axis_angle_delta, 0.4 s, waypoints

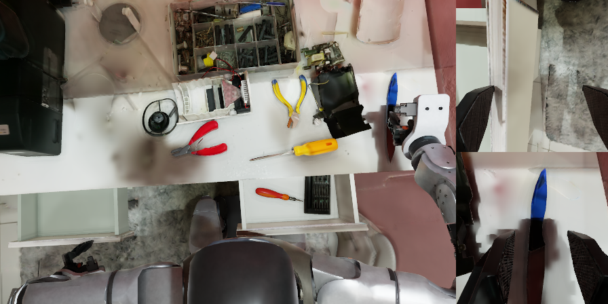R 272 -332 69, 69 -12 -71, -7 -99 10, 41. L -3 387 -107, 35 -17 -92, -94 -6 -35, 72. Camera 151 -6 703, 11 5 -99, -6 -100 -5

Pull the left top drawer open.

right position: 0.0 0.0 0.0; rotation: 0.20 -0.79 -0.58 0.1; gripper: 4.0
left position: -5.8 0.0 -0.6; rotation: 0.09 0.97 -0.23 6.5; gripper: 7.0
